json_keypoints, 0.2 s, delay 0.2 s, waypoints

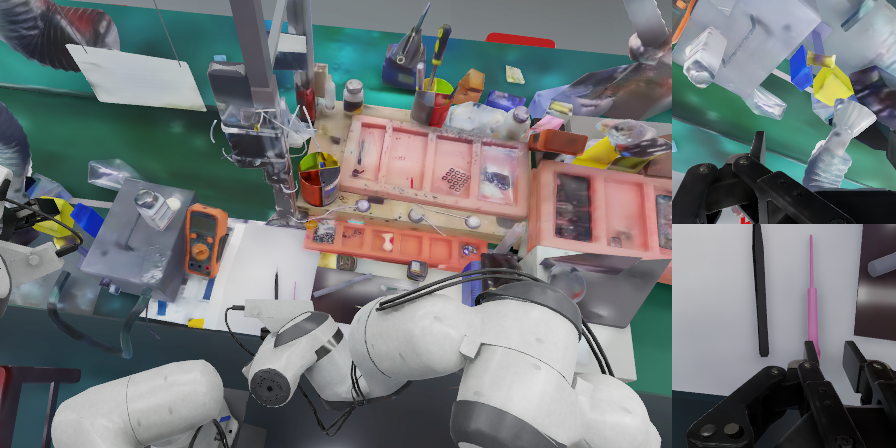R 240 172 24, 52 4 -85, 10 -99 2, 25. L 244 600 424, 38 26 -89, -57 82 0, 87. Camera -12 38 1136, 42 6 -90, 15 -99 0
{"right": {"points": [177.6, 167.3, 126.9, 237.4, 194.6, 24.0, 242.1, 149.5, 24.8]}, "left": {"points": [198.2, 569.0, 530.5, 213.1, 644.5, 423.9, 274.0, 556.3, 423.9]}}

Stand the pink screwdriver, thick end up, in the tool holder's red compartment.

{"right": {"points": [181.7, 174.4, 117.9, 241.2, 203.4, 15.2, 246.1, 158.0, 15.4]}, "left": {"points": [199.1, 569.6, 531.2, 213.4, 645.0, 424.5, 274.2, 556.7, 424.1]}}
